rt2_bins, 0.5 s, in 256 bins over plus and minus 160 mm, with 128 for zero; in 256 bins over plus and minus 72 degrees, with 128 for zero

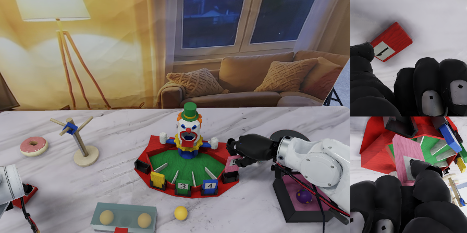R 490 -182 122, -9 49 -87, -98 -18 0, 8, tips -48 -119 188, -38 -134 192, -50 -116 104, -25 -109 113, -14 -106 107. L 420 496 54, 16 -6 -99, 35 94 0, 56, tips -34 104 213, -20 166 217, -23 116 122, -2 109 119, 11 106 111. Camera 82 -8 695, 72 1 -69, 0 -100 -1

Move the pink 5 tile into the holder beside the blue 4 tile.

0 128 129 121 128 128 128 255 128 128 128 128 128 128 128 128 128 128 128 128 128 128 128 127 128 128 128 128 128 96 128 128 128 128 128 128 128 128 128 128 128 128 128 128 128
